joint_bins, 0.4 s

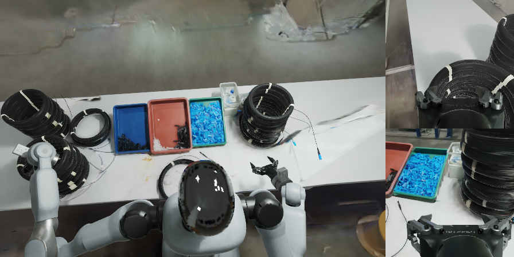R joints -121 73 72 135 21 -32 -37, 302 -350 187, 79 20 -57, 24 -97 0, 102. L joints 125 -20 -101 -97 -126 30 -80, 328 806 338, 22 67 -71, 95 -32 -1, 81. Camera -117 31 1371, 48 -2 -88, -8 -100 -2

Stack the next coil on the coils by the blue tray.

128 128 128 128 128 128 128 255 158 113 102 124 130 138 148 205
